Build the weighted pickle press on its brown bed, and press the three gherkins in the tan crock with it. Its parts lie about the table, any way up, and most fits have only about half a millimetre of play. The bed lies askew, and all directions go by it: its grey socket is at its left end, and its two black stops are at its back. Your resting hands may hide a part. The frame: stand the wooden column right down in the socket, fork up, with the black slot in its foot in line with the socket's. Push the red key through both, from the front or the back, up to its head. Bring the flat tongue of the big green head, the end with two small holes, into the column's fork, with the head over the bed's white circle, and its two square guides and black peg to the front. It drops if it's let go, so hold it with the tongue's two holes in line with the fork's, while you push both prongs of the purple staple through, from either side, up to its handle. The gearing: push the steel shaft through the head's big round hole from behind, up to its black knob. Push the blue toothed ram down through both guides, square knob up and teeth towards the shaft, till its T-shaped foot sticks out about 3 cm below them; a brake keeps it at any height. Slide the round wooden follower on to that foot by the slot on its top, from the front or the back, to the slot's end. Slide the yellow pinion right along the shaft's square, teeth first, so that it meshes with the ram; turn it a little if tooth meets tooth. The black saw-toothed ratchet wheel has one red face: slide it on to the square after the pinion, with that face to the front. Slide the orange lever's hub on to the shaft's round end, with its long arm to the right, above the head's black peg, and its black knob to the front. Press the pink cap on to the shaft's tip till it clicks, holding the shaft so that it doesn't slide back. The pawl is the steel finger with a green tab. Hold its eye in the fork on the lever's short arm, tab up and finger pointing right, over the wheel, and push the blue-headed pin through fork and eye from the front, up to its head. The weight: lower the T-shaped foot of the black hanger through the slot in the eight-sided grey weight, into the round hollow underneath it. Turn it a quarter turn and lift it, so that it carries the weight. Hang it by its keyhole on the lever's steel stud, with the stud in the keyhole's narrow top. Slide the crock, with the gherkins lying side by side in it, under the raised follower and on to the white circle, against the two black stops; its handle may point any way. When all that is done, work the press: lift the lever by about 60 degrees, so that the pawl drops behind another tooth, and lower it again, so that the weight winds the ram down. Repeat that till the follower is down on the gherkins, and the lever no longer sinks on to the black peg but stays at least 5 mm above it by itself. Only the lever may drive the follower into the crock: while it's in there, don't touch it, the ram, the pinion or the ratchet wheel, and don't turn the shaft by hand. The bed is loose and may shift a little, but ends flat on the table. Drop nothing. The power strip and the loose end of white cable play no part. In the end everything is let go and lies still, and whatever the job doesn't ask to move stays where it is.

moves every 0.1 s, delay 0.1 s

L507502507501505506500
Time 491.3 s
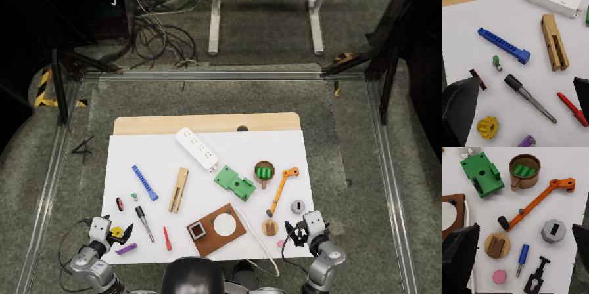C568 R559749291468563571592505538080e554731221 L420750289529558576595495468080e436740225

L515505514501511512500
L520505519502515517500
L522505521502515518500e491495502
L522503521503515519500e489495503
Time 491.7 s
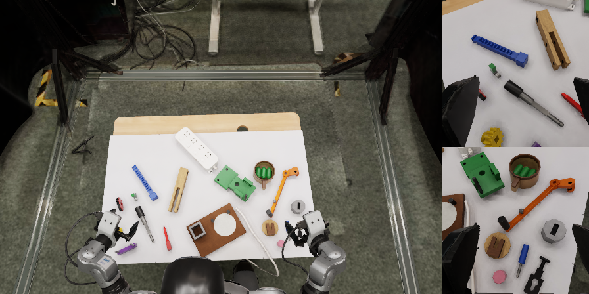C568 R559749291468563571592505538080e554731221 L425751295530562573589510455080e435740226

L525502520504516518500
L528500519505516516500
L525499519506515518500
L524498518506514519500
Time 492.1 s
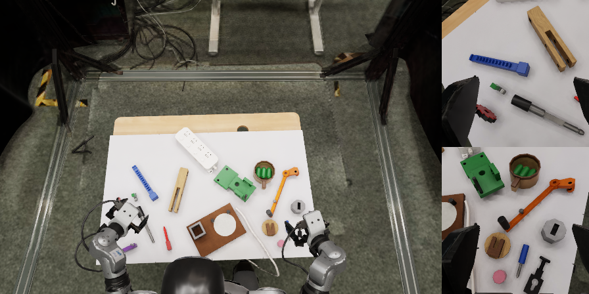C568 R559749291468563571592505538080e554731221 L434753301530565569575528441080e432739228

L524497518507515519500
L524497517507515519494
L524497516508515518494
L524498514508514518493
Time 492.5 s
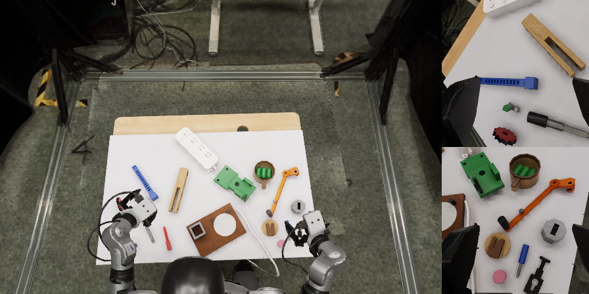C568 R559749291468563571592505538080e554731221 L442752307528567569555547431075e431738232

L524498514508514518500
L523497513508514518494
L523498512508514518500
L523498511508514517495
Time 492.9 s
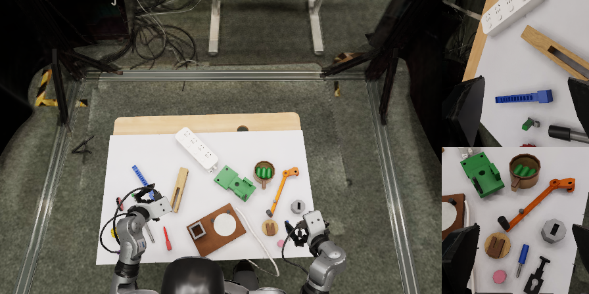C568 R559749291468563571592505538080e554731221 L450752311527567569532562428068e431737236

L523499511509514517500
L522499510509515517495
L522500509509515517500
L522500509509515517500
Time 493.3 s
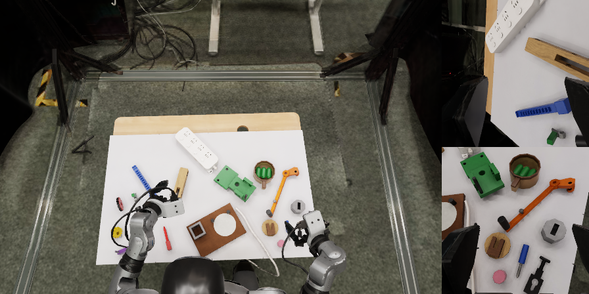C568 R559749291467563571592505538080e554731221 L458752314526566570506572430063e430736240

L521501508509515517500
L520501507509515517500
L519502507508515516500
L519503506508515516500
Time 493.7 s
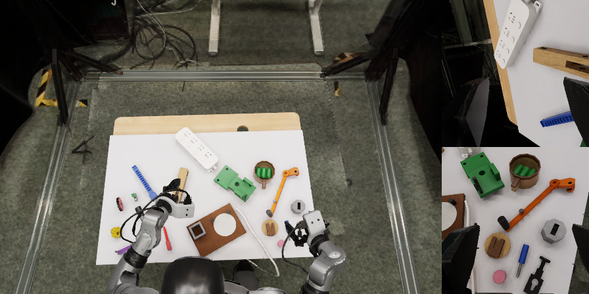C568 R559749291467563571592505538080e554731221 L466754316527566570479575438063e430735244

L517504506508515516500
L516506505508515516500
L515506504508516516500
L513508504507516516500
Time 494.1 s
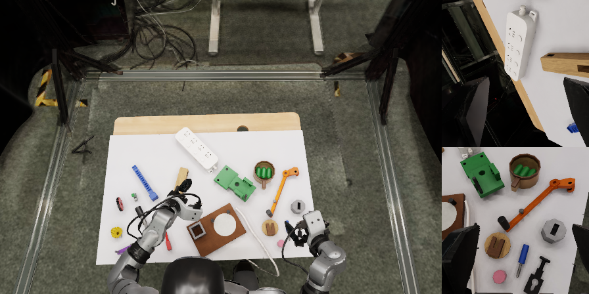C568 R559749291467563571592505538080e554731221 L472757317528566570454573450063e430733248

L512508504507516516500
L510510504506516516500
L508511503506516516500
L504512503505516517500
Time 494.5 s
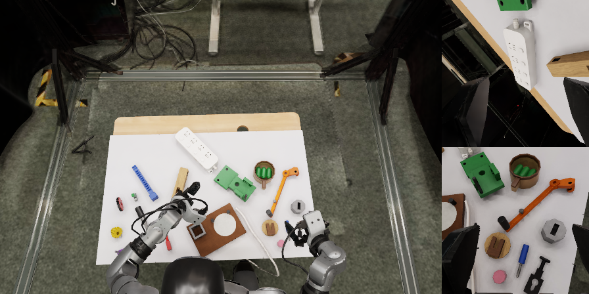C568 R559749291467563571592505538080e554731221 L476762317530568567432564465063e430731252

L502513503505516517500
L499514503504516517500
L497515503504516516500
L494515504503516516500
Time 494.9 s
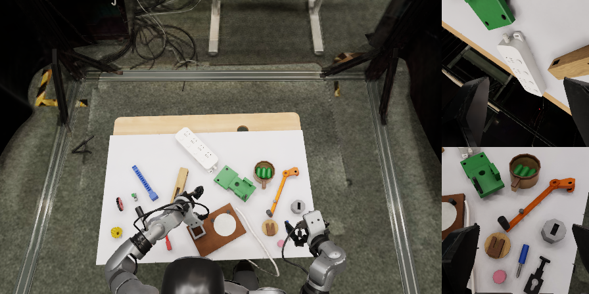C568 R559749291467563571592505538080e554731221 L476768317529572563415549482063e429729255

L491515504502515517500
L487516505501515517500
L484516505501514518500
L479517506500514518500
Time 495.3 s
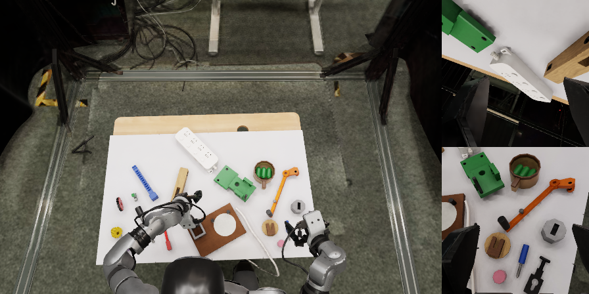C568 R559749291467563571592505538080e554731221 L472775316525578557405531500063e429725258

L476516506500513518500
L472514507499512518500
L474511508499510516500
L477509509499508513500
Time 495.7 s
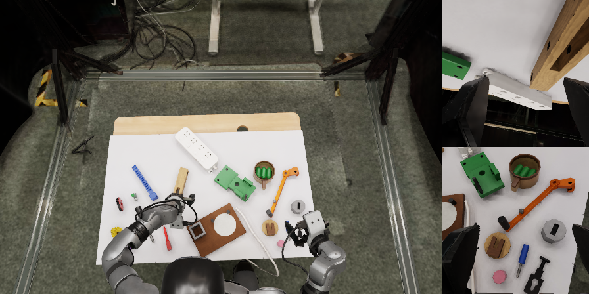C568 R559749291467563571592505538080e554731221 L464781316517584551402511515063e429723261

L485504508500504508500
L490503510501502505500
L495502511501501503500
L495502513
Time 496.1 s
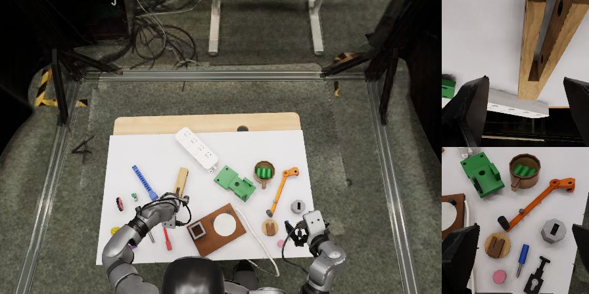C568 R559749291467563571592505538080e554731221 L460785317513587548402504520063e430722263

L495501512501501502500
L495501512
L496500512502501502500
L496500512502500502500
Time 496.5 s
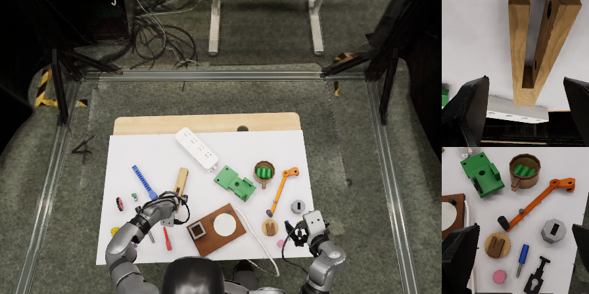C568 R559749291467563571592505538080e554731221 L458787318512588547402502521063e432722264

L497499512502500502500
L498497511
L499495510e502494506
L500493509503500500500e501493505
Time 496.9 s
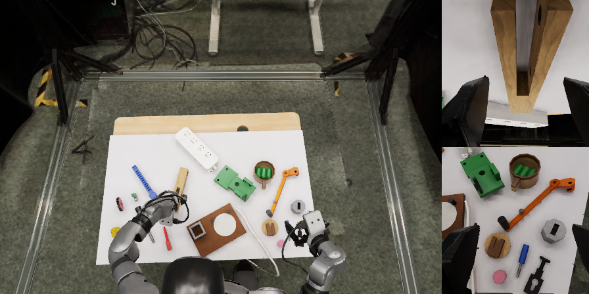C568 R559749291467563571592505538080e554731221 L457789319510588547403499523063e433722265

L501494507
L500494506
L502493508502498498500
L502493508502498498500
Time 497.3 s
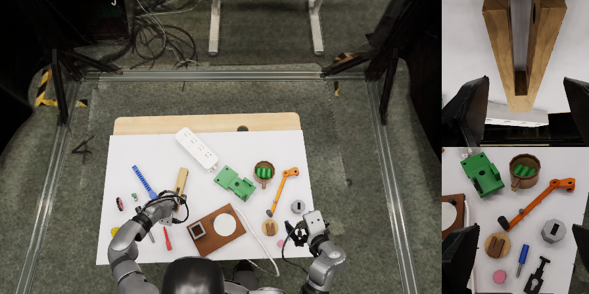C568 R559749291467563571592505538080e554731221 L457789319510588547403498523063e433721266

L501493508502498499500
L502493508
L502493508
L502493508
L502493508
L502493508
L502493508
L502493508502499498500
L501494506
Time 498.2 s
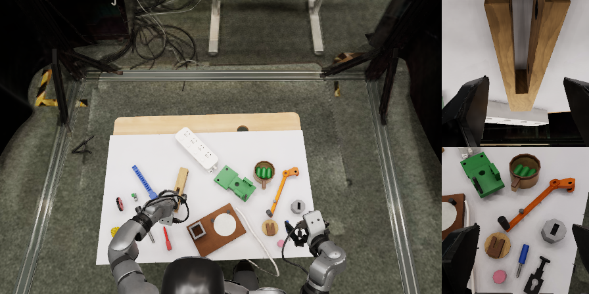C568 R559749291467563571592505538080e554731221 L457788320510587548403498523063e434721266

L501496505
L501496504
L500496504
L501496504
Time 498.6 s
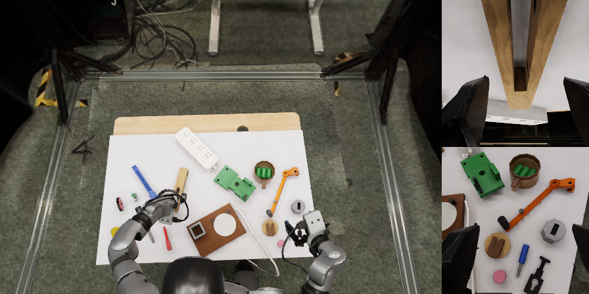C568 R559749291467563571592505538080e554731221 L457788320510587548403499522063e434721266

L501496504
L501496504
L501496504
L501496504
L501496504
L502497505
L503498506
L503500506
L503501505501499499500
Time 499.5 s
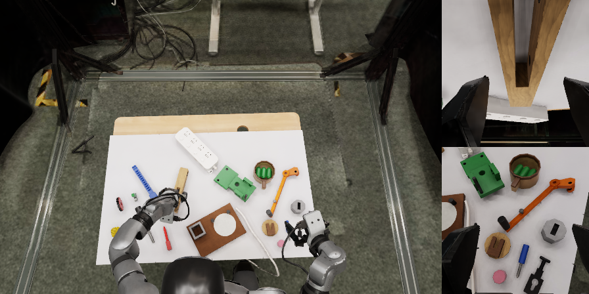C568 R559749291467563571592505538080e554731221 L458788322510587548402500522063e435721267

L502501505
L502501505
L502504505
L501505506
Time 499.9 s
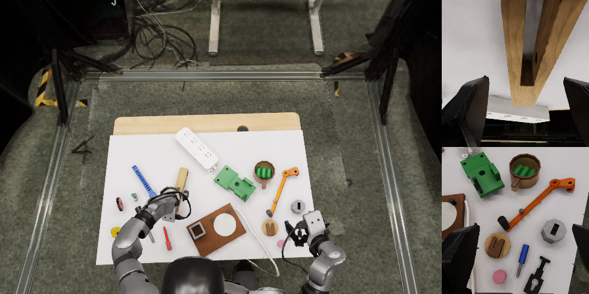C568 R559749291467563571592505538080e554731221 L459788323511587549402501521063e437721268

L499506506
L497507505
L497505504
L497505504
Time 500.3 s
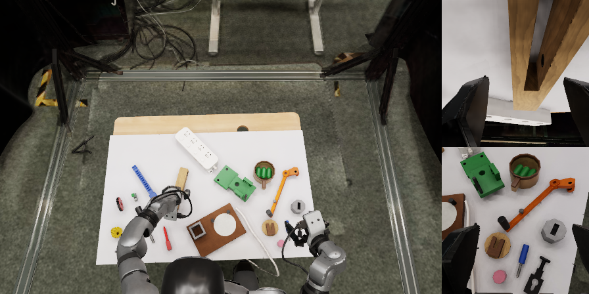C568 R559749291467563571592505538080e554731221 L460790324512587549402502520063e440722269

L498506504
L499507504
L497507505e513498505
L496505504e510497505
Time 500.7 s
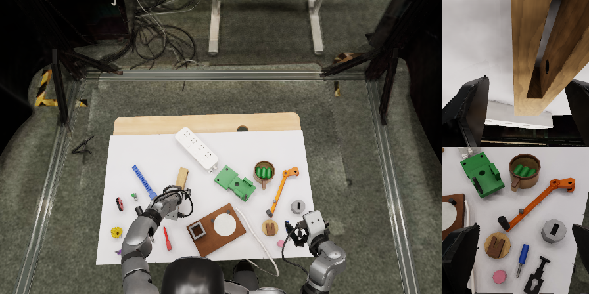C568 R559749291467563571592505538080e554731221 L460792326512586549402501521063e443723269

L496504502
L497503499
L497501500499501501460
L498500500500501500460
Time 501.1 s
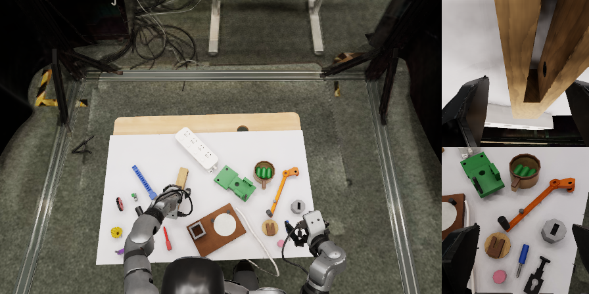C568 R559749291467563571592505538080e554731221 L460793326512586549402501521050e445722270

L497501500500500501460
L498501499500500501470
L498501499500500501469
L498501499500500501469
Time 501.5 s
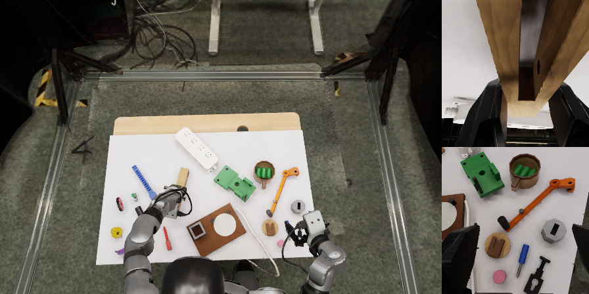C568 R559749291467563571592505538080e554731221 L460793326512586549402501521032e445722271

L497501500
L496501500
L497501500
L498501500
L497501500
L498501500
L498501500
L497501500
L498501500
L497501500
L497501500
L497501500
L497501500
L497501500
L498501499
L498501499
L498501500
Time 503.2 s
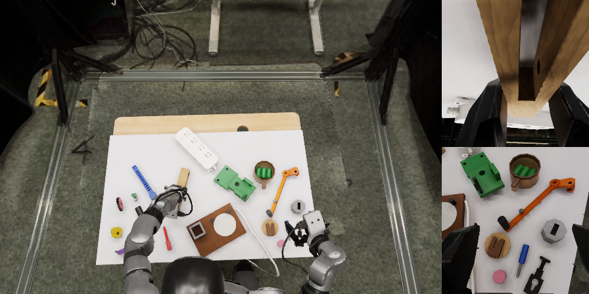C568 R559749291467563571592505538080e554731221 L460793326512586549402501521032e445722271

L497501500
L497501500
L498501499
L498501499
L498501499
L498501500
L497501500
L497501499
L499489500499500500490
L498476500
L503473501495494494490
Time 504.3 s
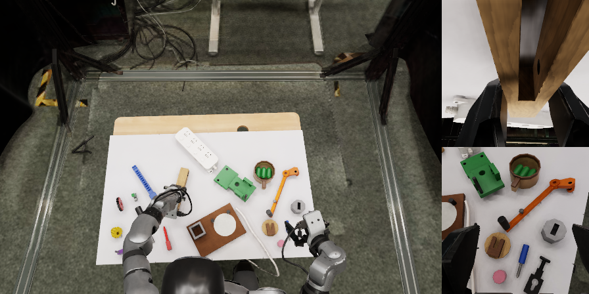C568 R559749291467563571592505538080e554731221 L458790326510587549402500520032e443720271

L511477501492490489490
L513484500490487486490
L509487500490486486490
L506489499490485486490
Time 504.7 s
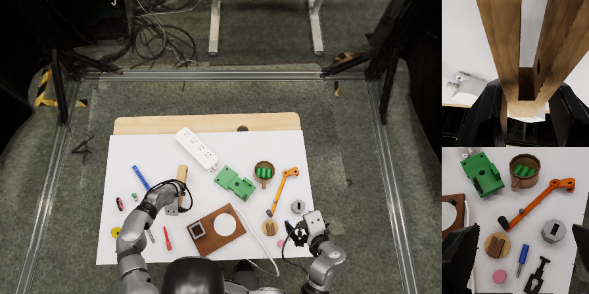C568 R559749291467563571592505538080e554731221 L461784327515589542401514506032e440717272

L507489499490484485490
L508489498489485485490
L509488498490485485490
L508489497490485486490
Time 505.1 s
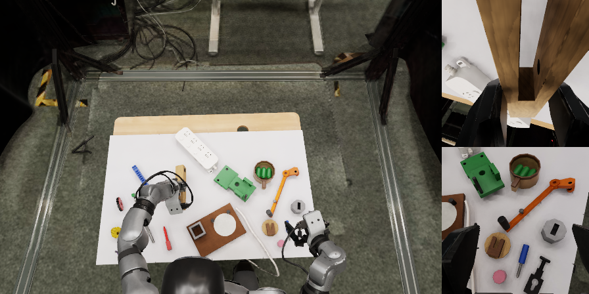C568 R559749291467563571592505538080e554731221 L462781326522591535405529485032e441716273

L508488496490485486490
L506489494489485486490
L507489493489485485490
L507489493489484485490
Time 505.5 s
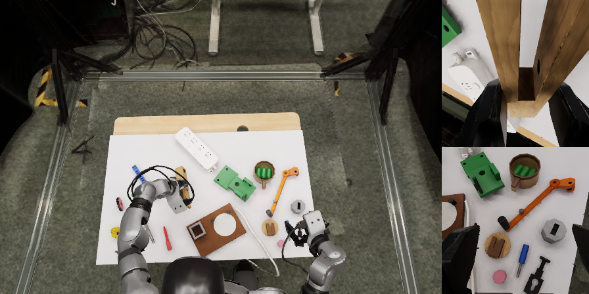C568 R559749291467563571592505538080e554731221 L465778324530591529415540465032e440716272

L508488493490485485490
L510487493490485484490
L511485493491485484490
L511484493491485484490
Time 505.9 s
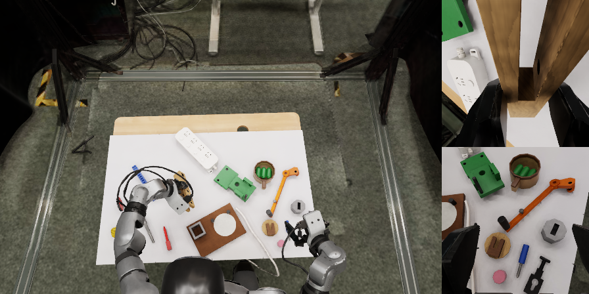C568 R559749291467563571592505538080e554731221 L466776320539589524431546444032e437718269

L511483493491485484490
L511483492491485484490
L511483491491485484490
L510483490492485485490
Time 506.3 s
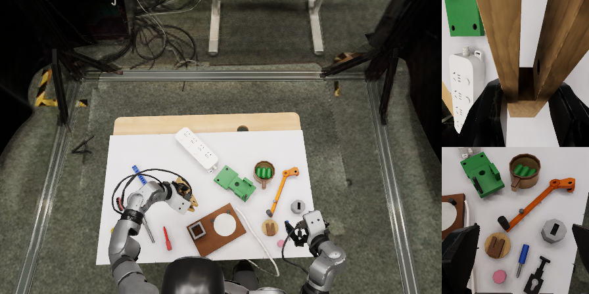C568 R559749291467563571592505538080e554731221 L468774316549585522450547427032e432722264

L511482490492485484490
L510482489492485485490
L510482489492485484490
L509482488492485485490
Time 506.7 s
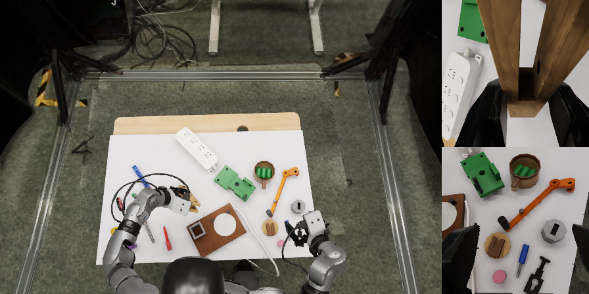C568 R559749291467563571592505538080e554731221 L471770311557579522473544415032e428725258

L509482487491485485490
L508482486491485485490e495512478
L508482485491485485490e496513476
L507482485492485485490
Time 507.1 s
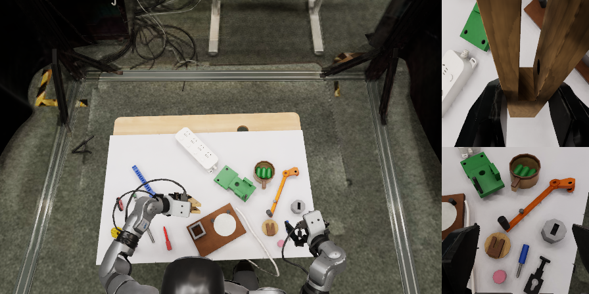C568 R559749291467563571592505538080e554731221 L473768305565572524496535406032e426728250

L507481485493485486490
L509483482493485485490
L508483481492485485490
L508483480492486485490
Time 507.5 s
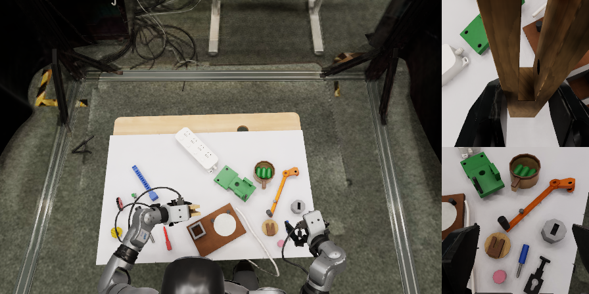C568 R559749291467563571592505538080e554731221 L475764298571564530519523405032e425732241

L508483480492486486490
L508485480493487487490
L507487481494488489490
L506488484495491491490
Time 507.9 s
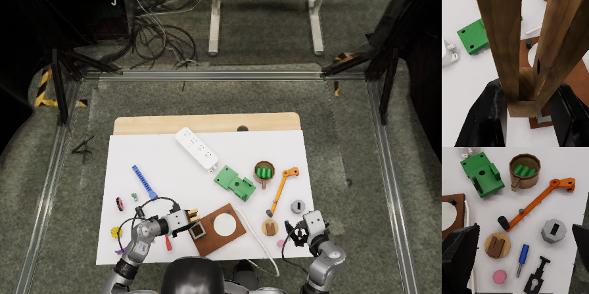C568 R559749291467563571592505538080e554731221 L477761291574557536538509408032e425734233

L505491489497495494490
L504495491498497495490
L503500491499497496490
L504501491499497495490
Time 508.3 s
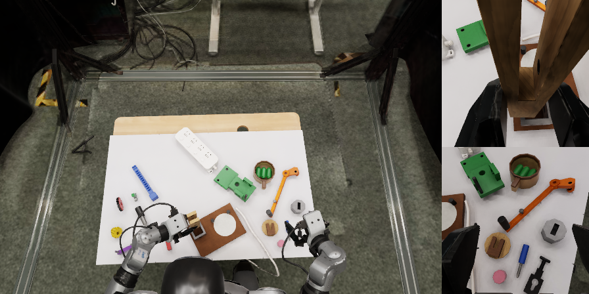C568 R559749291467563571592505538080e554731221 L478760288574555539544503410032e426735228

L505500491499498495490
L505499492499498496490
L504501491499498496490
L504499492500498497490
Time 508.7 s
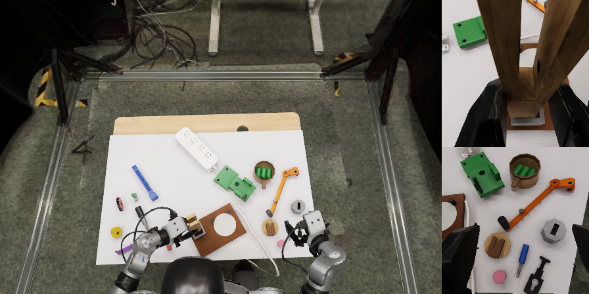C568 R559749291467563571592505538080e554731221 L478762287575553541548500412032e427735225

L503498494
L503496497
L503496497
L504496497
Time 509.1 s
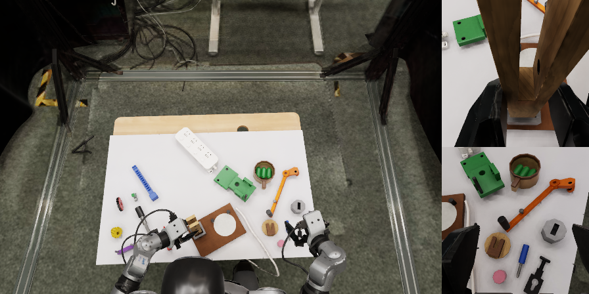C568 R559749291467563571592505538080e554731221 L478762286574552542549499413032e428735224

L504496496
L503497496
L503497496
L503497496
L503497496
L503497496
L503497496
L503497496
L503497496
L503497496
L503498498
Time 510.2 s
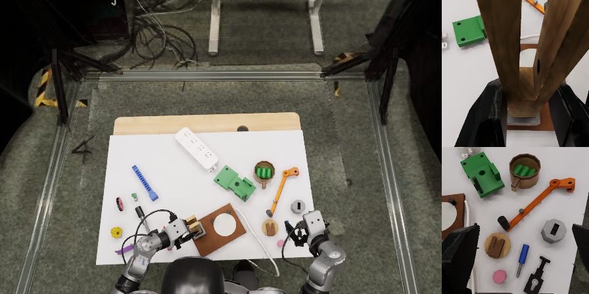C568 R559749291467563571592505538080e554731221 L479761285575552542549499413032e428735223

L502498499
hold
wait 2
L501502499500501499490
L501504500
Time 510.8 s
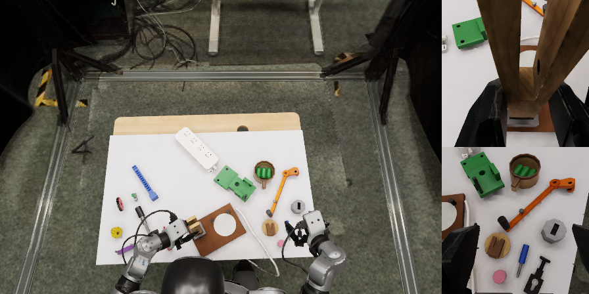C568 R559749291467563571592505538080e554731221 L479761285575551542549500413032e428735223

L500505500
L500504499
L501502499
L501502499
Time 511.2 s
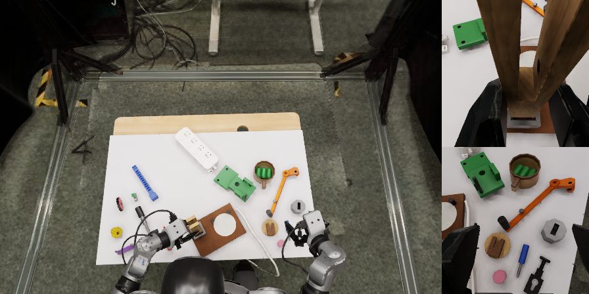C568 R559749291467563571592505538080e554731221 L479762286575550542549500413032e428735223

L501502499
hold
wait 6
L499502500
L499503500
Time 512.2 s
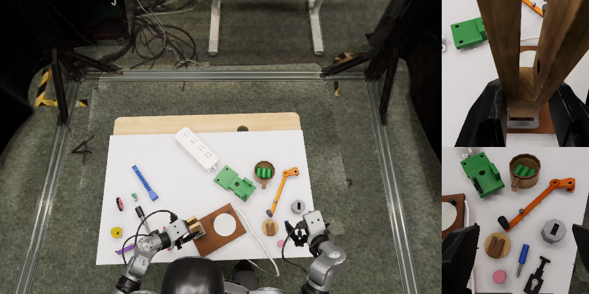C568 R559749291467563571592505538080e554731221 L479762285576551541549499413032e428735223

L499503500
hold
hold
hold
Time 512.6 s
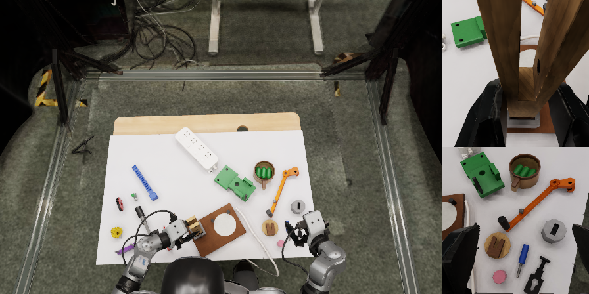C568 R559749291467563571592505538080e554731221 L479763286576550542549499413032e428735223

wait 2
L500502499
L500503499
L500504500
L500503500500501500490
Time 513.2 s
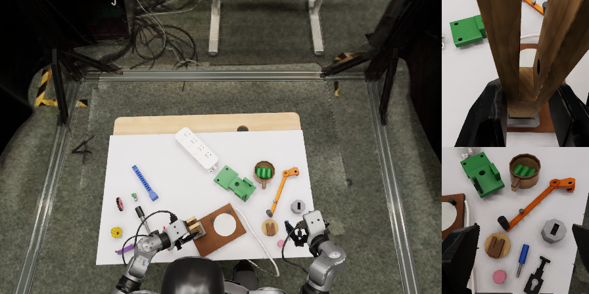C568 R559749291467563571592505538080e554731221 L479764285576550541549499413032e428735223

L500503500
L500504500
L500507500
L501507500
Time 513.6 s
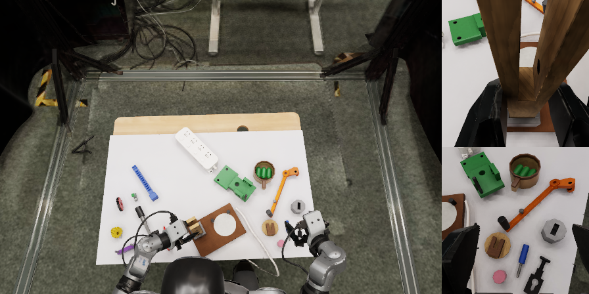C568 R559749291467563571592505538080e554731221 L479765285576550541548499412032e429736223

L501508500
L501507500
L500507500
L500507500
